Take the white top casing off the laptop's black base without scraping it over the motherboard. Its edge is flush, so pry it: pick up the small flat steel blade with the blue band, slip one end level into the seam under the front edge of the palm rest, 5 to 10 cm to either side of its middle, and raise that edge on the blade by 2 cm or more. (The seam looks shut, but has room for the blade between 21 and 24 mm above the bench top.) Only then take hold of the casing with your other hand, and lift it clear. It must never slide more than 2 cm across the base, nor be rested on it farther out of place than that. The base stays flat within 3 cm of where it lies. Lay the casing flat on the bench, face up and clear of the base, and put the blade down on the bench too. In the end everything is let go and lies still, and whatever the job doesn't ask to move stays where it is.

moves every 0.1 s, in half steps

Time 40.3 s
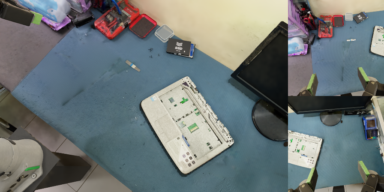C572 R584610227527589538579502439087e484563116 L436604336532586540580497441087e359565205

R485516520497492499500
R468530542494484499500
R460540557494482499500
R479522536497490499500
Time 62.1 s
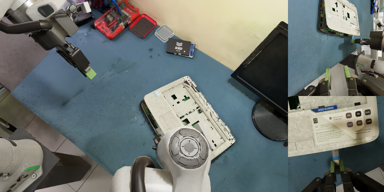C572 R520683256498600499551500414012e515537173 L467642310554572456556430455033e381539245

L576550462455498473500e578480609
L574546470457494474500e580492605
L572546481460488474500e583502605
L568550492465482474500e585514602
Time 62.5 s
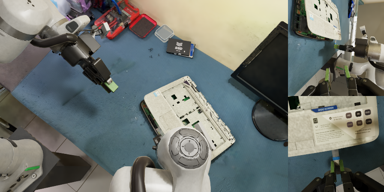C572 R520683256498600499551500414012e515537173 L482652303568544442543411483033e397538267

L562554501471478476500e583522591
L554558511476476480500e579532586
L548560520481476484500e578538577
L539562524486476488500e576542567
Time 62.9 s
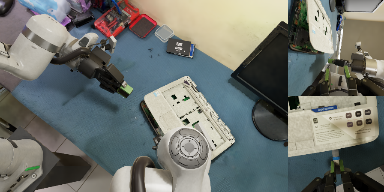C572 R520683256498600499551500414012e515537173 L493664305582525449532405506033e413544284

L527564525490476490500e566544559
L518560526494478492500e553542548
L514554524495480493500e547538540
L510544522498484497500e539532529
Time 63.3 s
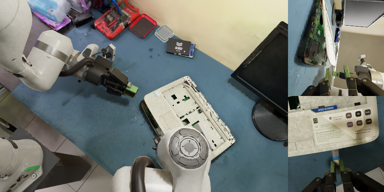C572 R520683256498600499551500414012e515537173 L496676310590518461525404515033e424552294

L506532515501488497500e527524518
L503518508502492499500e514512510
L501508504e505506504
hold
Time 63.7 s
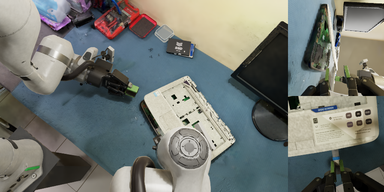C572 R520683256498600499551500414012e515537173 L497680312592517466524404515033e427555296

hold
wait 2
L519508492
L536518485
L532518487
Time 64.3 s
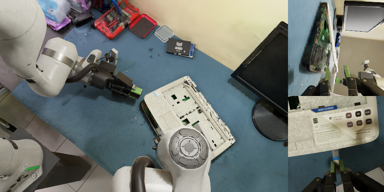C572 R520683256498600499551500414012e515537173 L501681310592517466524404515033e429556295

L527512493
L521502495
L526504489
L521508492
